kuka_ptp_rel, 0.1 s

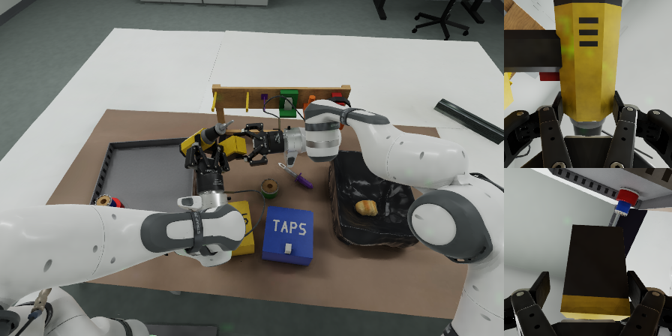R joints 1 40 30 -91 83 115 32, 571 126 207, -18 98 -5, -92 -19 -35, 80. L joints -36 -8 -13 -153 125 92 72, 510 198 303, 92 23 33, -39 64 66, 55. Camera 17 7 866, 58 7 -81, 10 -100 -1

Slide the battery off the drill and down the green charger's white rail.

R: GRIP(79.6)
L: GRIP(14.5)
